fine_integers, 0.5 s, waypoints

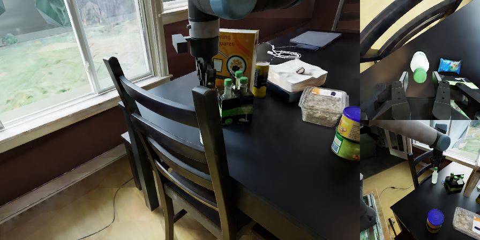R 622 75 188, 0 0 -100, 95 -30 0, 42. Camera 96 396 482, 77 -34 -53, -45 -89 -8
62237,7493,18768,25301,18590,7,4246

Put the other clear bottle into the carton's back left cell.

62112,7393,16019,25326,18610,-110,231
